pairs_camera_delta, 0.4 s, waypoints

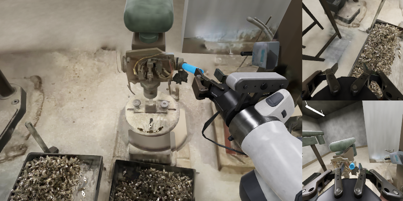R 148 -72 585, -25 -62 74, 95 -4 30, 55. L -628 511 729, -17 26 95, 91 -34 26, 88. Camera 1259, 0 -65 -76

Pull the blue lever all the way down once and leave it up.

R: position x=+4 y=+18 z=+4 rotation rx=-1.0 ry=+0.1 rz=-1.3 grip=+1
